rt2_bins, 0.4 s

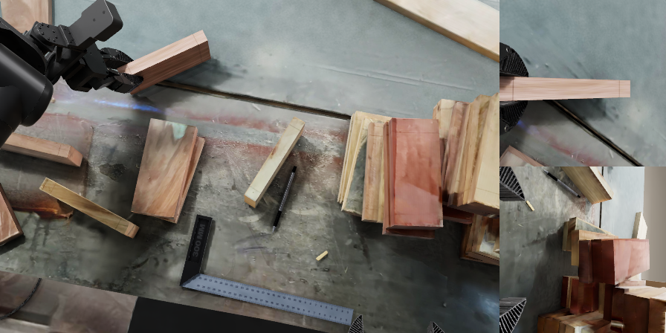R 214 -253 148, 81 11 -58, 14 -99 0, 105. L 543 287 74, 30 -40 -87, -77 -63 3, 24. Camera 200 -21 1064, 21 5 -98, 22 -98 0

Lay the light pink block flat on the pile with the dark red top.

0 128 128 128 128 128 128 0 104 72 173 85 151 146 255
